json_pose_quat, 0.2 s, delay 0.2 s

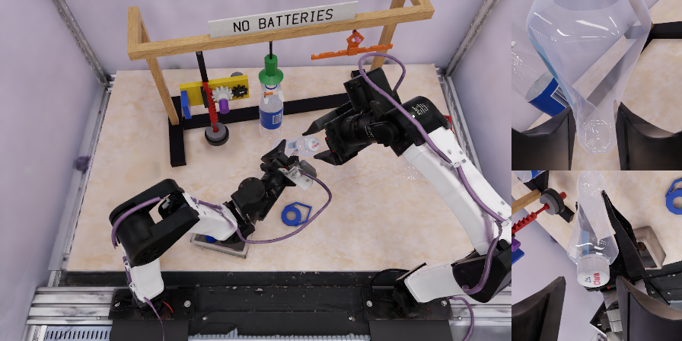R 282 -84 290, 45 37 -81, -68 -45 -58, 48. L 336 -37 185, 82 -55 13, -39 -72 -58, 34. Camera -157 16 960, 49 4 -87, 1 -100 -4
{"right": {"position": [0.282, -0.084, 0.290], "rotation": [0.281, -0.842, 0.446, -0.118], "gripper": 0.048}, "left": {"position": [0.336, -0.037, 0.185], "rotation": [0.012, -0.544, 0.376, -0.750], "gripper": 0.034}}

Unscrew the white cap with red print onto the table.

{"right": {"position": [0.282, -0.082, 0.283], "rotation": [0.273, -0.844, 0.447, -0.118]}, "left": {"gripper": 0.000}}
